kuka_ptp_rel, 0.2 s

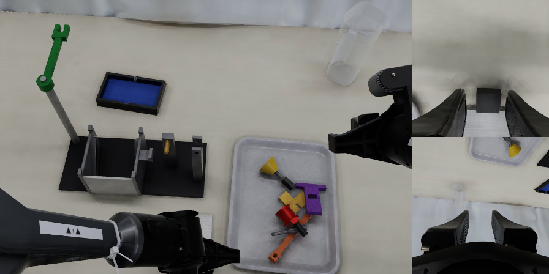R joints -4 63 -49 0 38 0, 303 -242 258, 66 13 -74, -20 98 0, 32. L joints -67 113 -59 12 38 102, 160 -1 22, 14 0 -99, -4 100 0, 35. Camera -15 -45 743, 50 4 -86, 8 -100 0

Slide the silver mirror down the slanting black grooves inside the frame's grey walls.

R: GRIP(32.1)
L: PTP_REL {A1 0.02, A2 -0.02, A3 0.05, A4 0.00, A5 -0.02, A6 -0.03}
